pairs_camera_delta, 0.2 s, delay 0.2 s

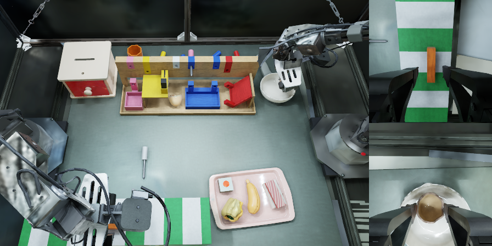R 327 -127 882, 30 40 87, 3 90 -42, 39. L -151 205 549, 17 44 88, 2 89 -45, 34. Camera 770, 1 -44 -90

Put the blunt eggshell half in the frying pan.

R: position x=+5 y=+7 z=+5 rotation rx=-1.2 ry=+1.2 rz=-0.5 grip=-3 | L: position x=+0 y=+0 z=+0
